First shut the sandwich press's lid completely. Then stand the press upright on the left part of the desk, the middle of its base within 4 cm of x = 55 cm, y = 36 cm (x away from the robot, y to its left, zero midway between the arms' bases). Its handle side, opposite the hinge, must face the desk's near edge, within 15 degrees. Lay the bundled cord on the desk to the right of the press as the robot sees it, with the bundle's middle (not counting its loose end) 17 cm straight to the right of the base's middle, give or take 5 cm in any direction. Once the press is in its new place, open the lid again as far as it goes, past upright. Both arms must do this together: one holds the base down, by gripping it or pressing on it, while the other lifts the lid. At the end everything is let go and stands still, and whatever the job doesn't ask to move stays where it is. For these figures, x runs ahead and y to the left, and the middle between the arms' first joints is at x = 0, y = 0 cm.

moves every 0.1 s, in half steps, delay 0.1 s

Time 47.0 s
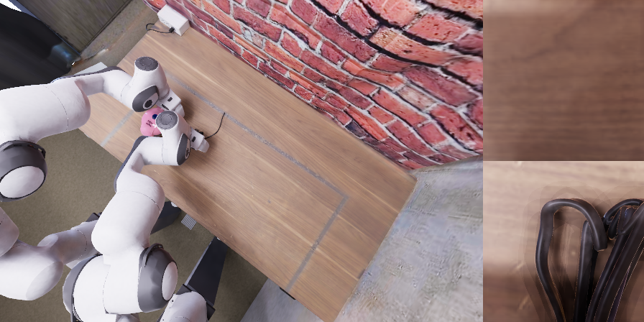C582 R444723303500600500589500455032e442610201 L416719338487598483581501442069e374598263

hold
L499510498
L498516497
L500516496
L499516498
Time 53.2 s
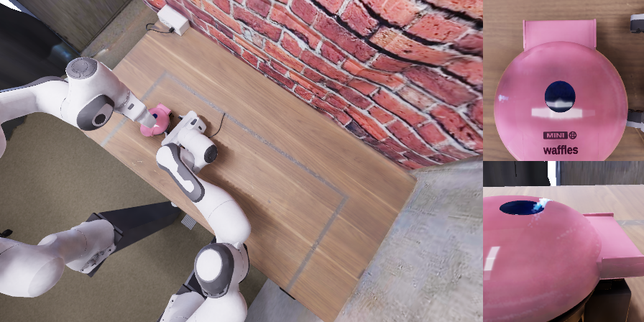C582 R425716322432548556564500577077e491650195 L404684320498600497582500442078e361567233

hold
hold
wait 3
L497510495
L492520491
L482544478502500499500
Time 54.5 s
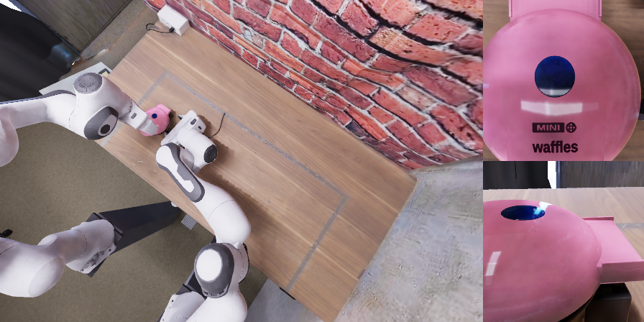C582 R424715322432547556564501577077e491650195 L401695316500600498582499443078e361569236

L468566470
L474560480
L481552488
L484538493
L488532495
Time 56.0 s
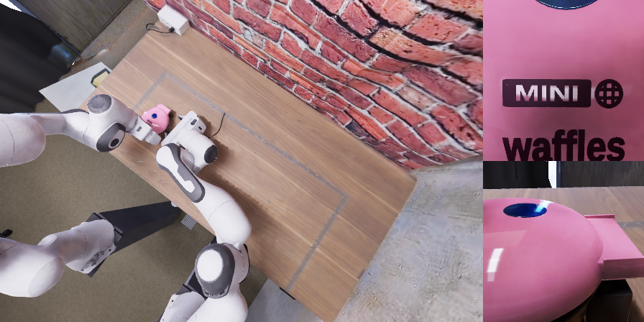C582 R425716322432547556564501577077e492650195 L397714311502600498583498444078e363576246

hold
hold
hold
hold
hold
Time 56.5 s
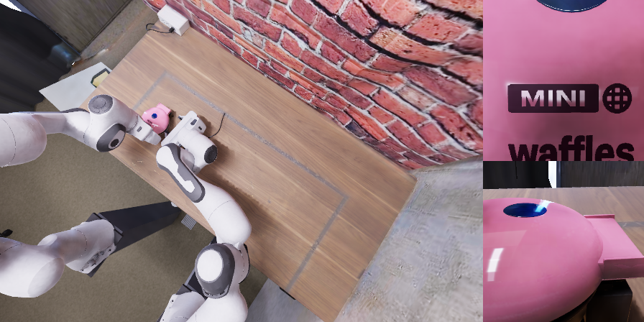C582 R425716322432547556564501577077e492650195 L396714312500600499582499443078e364576246

hold
hold
hold
hold
L499500498500500500495
L499500498500500500495
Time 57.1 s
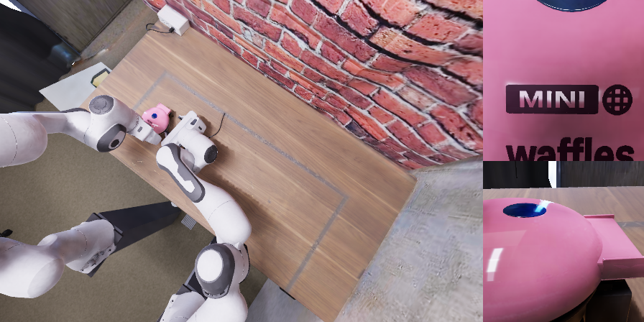C582 R425715322432547556564501577077e492650195 L396715312500600500582500443076e364576246

L499500498500500500495
L499500498500500500495
L499500498500500500495
L499500498500500500495
L499500498500500500495
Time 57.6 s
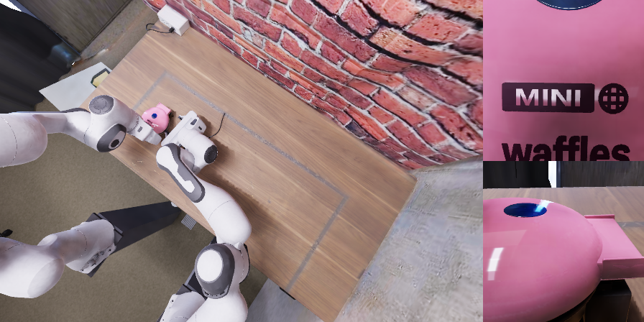C582 R425715322432547556564501577077e492650195 L396715312500600500582500443062e364576246

L499500498500500500495
L499500498500500500495
L499500498500500500495
L499500498500500500495
L499494498500500500509
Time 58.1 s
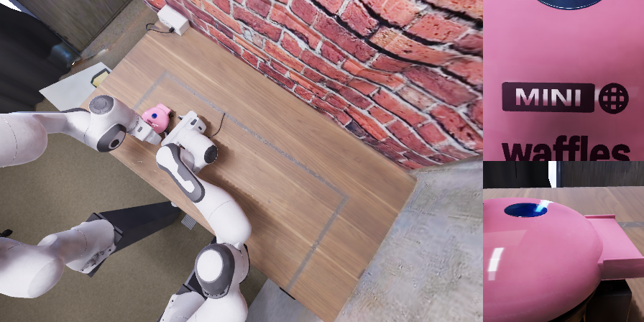C582 R425715322432547556564501577077e492650195 L396715312500600500582500443061e364576246

R498500501 L499490498
L500480500
L500470500
R498496504 L503458501
R496492505 L504446502
R496488505 L506436506
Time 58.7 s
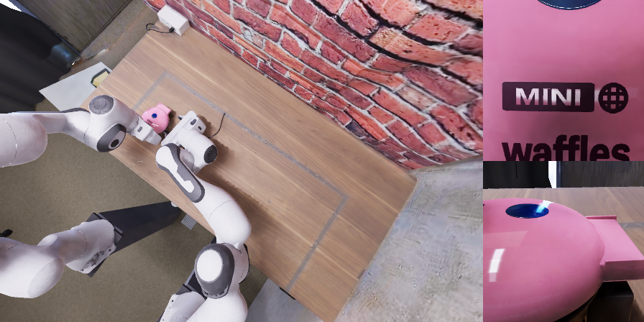C582 R424715322432547556564500577077e491649195 L396714312500600500582500443061e364575245

R494486506 L506428506
R494484506e491476508 L508430505
R496482505e491472508 L508436505
R497478502 L508444502
R497476499 L508452502
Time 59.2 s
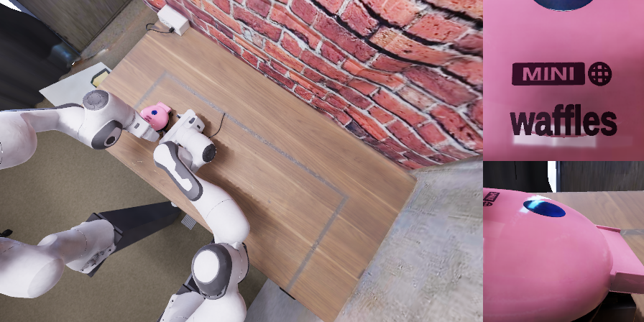C582 R423712323432547556564501577077e491647196 L397706314499600502582502443061e363573242

R492480495 L509460499
R489486490 L509466499
R480494491 L508472498
R474498492 L508472498
R474502499 L508474498
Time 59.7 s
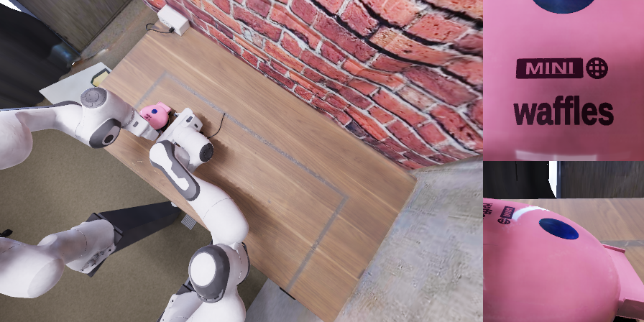C582 R421709322432548556564500577077e490644197 L397705314499600502582502443061e362571240

R473504505 L508474498
R481508507 L505476497
R489510509 L502484496
R497512511 L498496497
R503512512 L494508494
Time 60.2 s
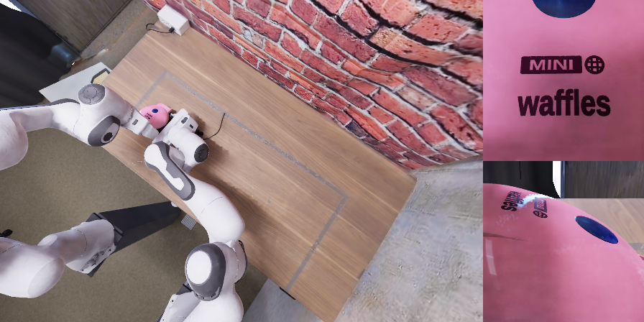C582 R417710321432548555563499578077e488644198 L399701314500600500583501444061e362570238

R503514512e485502506 L491518493
R503514512e485504506 L490524492
R500514512 L490528492
R500510512 L489532490
R500512512 L489534490
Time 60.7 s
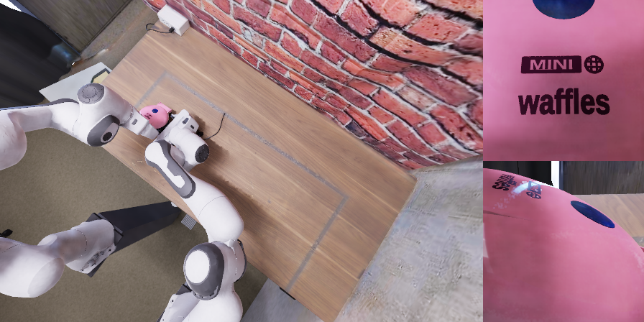C582 R418712321432548556564501577077e488644198 L398701314500600500583500444061e362570238

R500516512 L489536490
R500516512 L489534490
R500516512 L490534492
R500516512 L490532492
R500516512 L491530493
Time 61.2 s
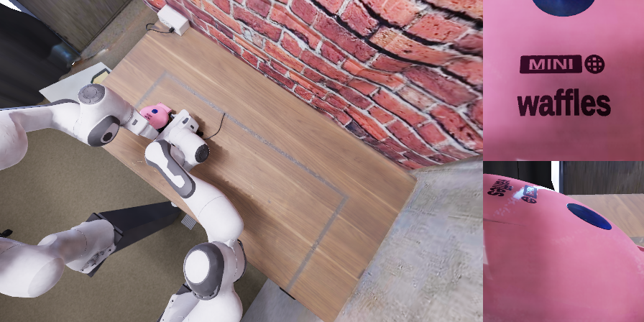C582 R418712322432548556564501577077e487644198 L398702314499600499583500444061e362571238

R501514509 L493530492
R501514509 L493528492
R501516509 L494526494
R501516509 L495520496
R501516506 L499510498
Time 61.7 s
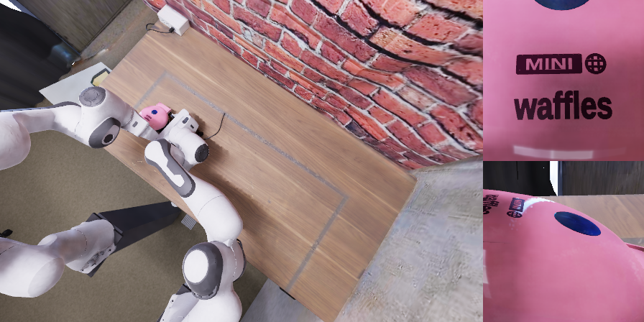C582 R417712322432548556564500577077e487644198 L397705313500600499583500444061e362571240

R500516504
R501516502 L501496502
R501516502 L503494501
R501516502 L503496501
R501516502 L503496501
R501516502 L503496501
R500516500 L503496501
R500516500 L503496501
R500516500 L503496501
R500516500 L503496501
R500516500 L503496501500500500517
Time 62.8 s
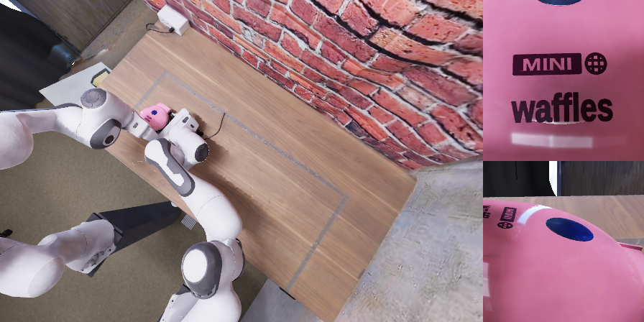C582 R418712323432548556564500577077e486644199 L397706313500600500582500443061e362572241

R500516500 L501496502500500500517
R500516500 L498496501500500500510
R501516497 L495498503
R501516497 L492500502
R501516497 L492502502
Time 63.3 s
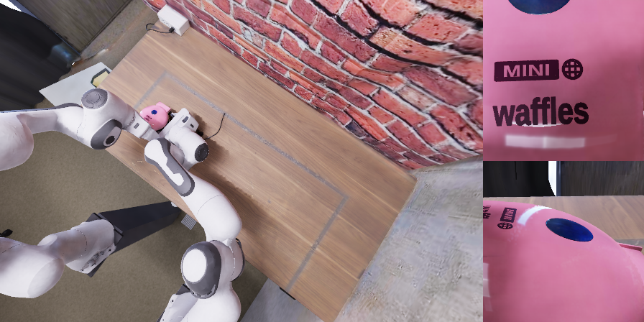C582 R418712323433548556564500577077e486644199 L398705313500600500582500442077e363572240

R501516497 L492502502
R501516497 L494502501
R501516497 L485508495
R501516497 L477514486
R501516497 L463522480502500499500
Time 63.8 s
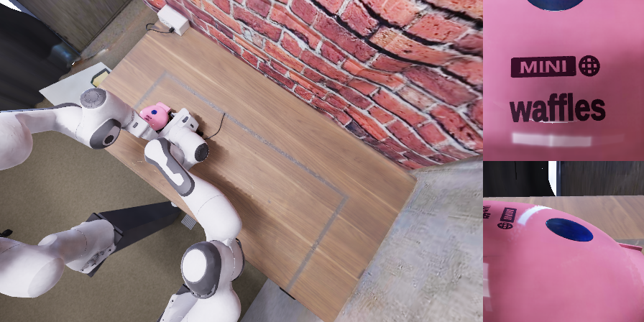C582 R418712323433548556564500577077e486644199 L397706313500600500582500443077e362572240

R501518497 L450526479505500497500
R501518497 L442522497517502490500
R501518497 L438514514528502481500
R501518497 L445508521530502480500
R501518497 L456506519525500480500
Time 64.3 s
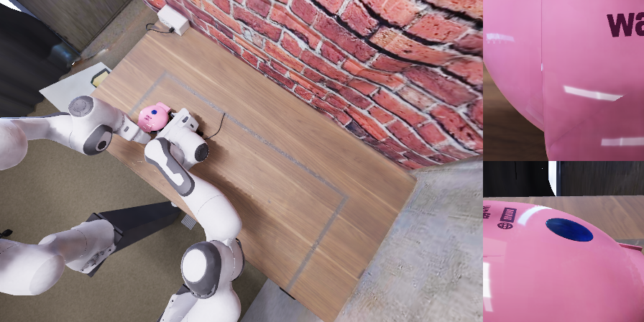C582 R418712323433548556564500577077e486644199 L387709313504600508582501443077e359572241

R501518497 L481504516517500485500
R501518497 L506502515508500490500
R501518497 L519500512505500492500
R501518497e495504503 L524498513504502495500
R501518497e495502503 L524488516
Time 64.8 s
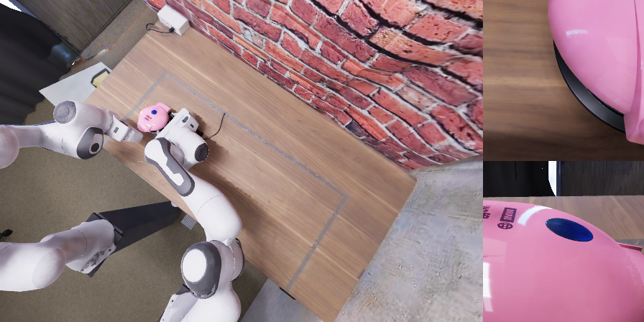C582 R418712323433548556564500577077e486644199 L382708316510598516582501443077e355571242

R501518497 L521478520
R500518496 L524464525501504497500
R501518495 L526452529501506497500
R500518493 L532442534497508499500
R499518491 L537438539496508500500
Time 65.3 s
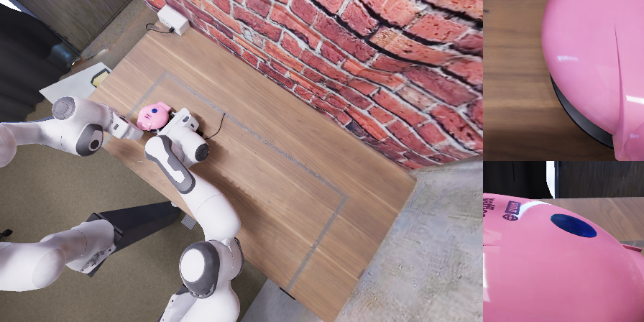C582 R418712324433547557565500576077e485644199 L385703319510598517580502441077e355570240

R498518489 L541442541496520505500
R498518489 L546448542497534507500
R498518489 L551456542498544508500
R498518489 L554464540498548508500
R498518489 L560468534496552509500
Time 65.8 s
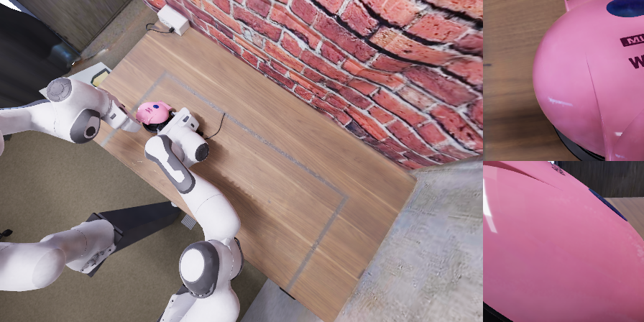C582 R418712324433547557565500576077e485643199 L390693326508599515567505426077e355569237

R498518489 L565472531496552509500
R498518489e497494502 L571476530496554509500
R498518489e497494502 L574480530495554508500
R498518489 L575486532495554508495
R498518489 L573492533493554509495
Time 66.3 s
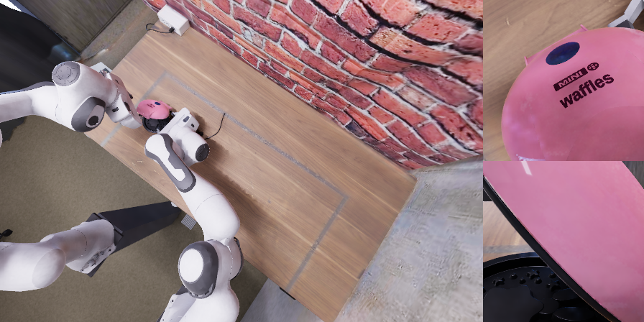C582 R418712324433546558565500576077e485643200 L399686330506599512542508410076e356569237

R498518489 L569496534493554509492
R498518489 L567500535491552508500
R498518489 L563502535489552509491
R498518489 L559502537486552508495
R498518489 L556504539486552508492
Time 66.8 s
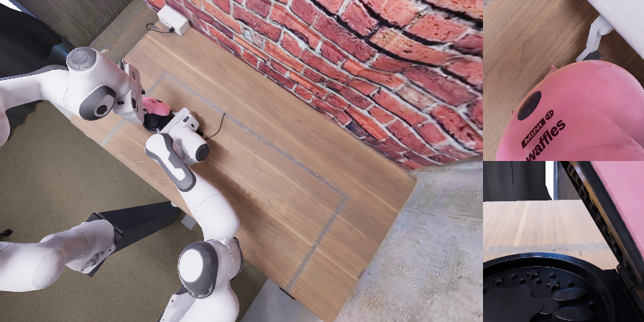C582 R418712324432546558565500576077e485643200 L409683334502600506507506400057e358572242

R498518489 L552506541484552507500
R498518489 L549508543484552507494
R498518489 L547510544484552507500
R498518489 L546512547482542506495
R498518489 L546512550481534507500
